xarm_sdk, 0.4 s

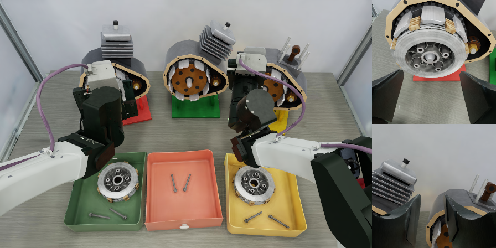R 540 -149 276, 93 -14 34, -18 -98 10, 32. L 476 210 184, 94 27 -21, 27 -96 -1, 84. Camera 4 0 709, 60 1 -80, 2 -100 0
right.set_servo_cartesian([540.1, -148.8, 276.0, 16.2, -69.4, 154.5])
right.set_gripper_position(294)
left.set_servo_cartesian([475.5, 209.9, 184.4, -178.2, -77.7, 13.9])
left.set_gripper_position(771)

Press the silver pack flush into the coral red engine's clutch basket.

right.set_servo_cartesian([540.1, -148.9, 275.9, 16.3, -69.4, 154.4])
right.set_gripper_position(295)
left.set_servo_cartesian([478.1, 209.2, 186.2, -180.2, -78.3, 15.6])
left.set_gripper_position(778)
